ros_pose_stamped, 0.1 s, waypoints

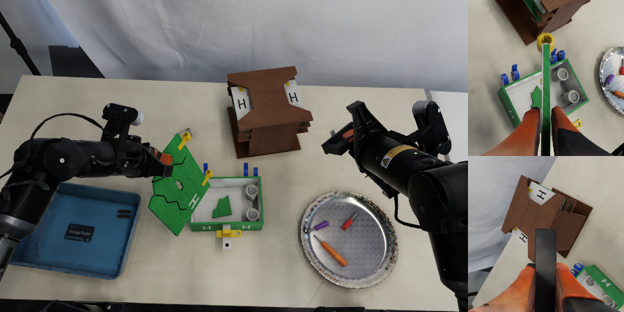R 297 -221 402, 71 12 -70, -56 -51 -66, 14. L 290 123 311, 39 -52 -76, -41 -84 36, 6. Camera 7 -12 878, 46 -1 -89, 3 -100 2
right_pose: {position: {x: 0.2967, y: -0.2205, z: 0.4018}, orientation: {x: -0.813, y: 0.433, z: -0.308, w: 0.239}}
right_gripper: {position: 0.0137}
left_pose: {position: {x: 0.2897, y: 0.1226, z: 0.3115}, orientation: {x: 0.924, y: -0.157, z: 0.252, w: 0.240}}
left_gripper: {position: 0.0059}

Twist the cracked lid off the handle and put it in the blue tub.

right_pose: {position: {x: 0.2924, y: -0.2505, z: 0.3971}, orientation: {x: -0.796, y: 0.465, z: -0.316, w: 0.225}}
right_gripper: {position: 0.0000}
left_pose: {position: {x: 0.2759, y: 0.1536, z: 0.2939}, orientation: {x: 0.933, y: -0.183, z: 0.255, w: 0.176}}
left_gripper: {position: 0.0004}
